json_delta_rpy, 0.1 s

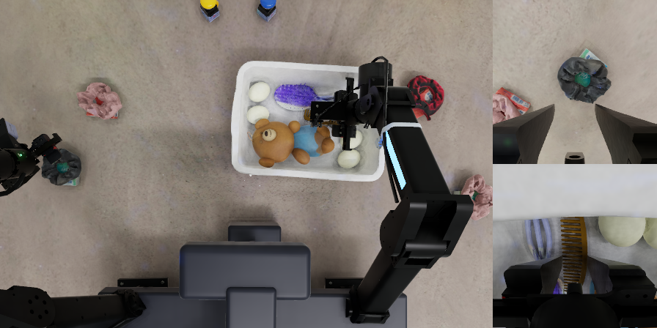R 447 -222 24, 5 22 -98, -100 5 -4, 35. L 324 459 121, 8 5 -100, -59 81 -1, 52. Camera 304 16 853, 2 -1 -100, 1 -100 2

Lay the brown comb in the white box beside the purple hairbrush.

{"right": {"grip": 0.60}, "left": {"grip": 0.64}}
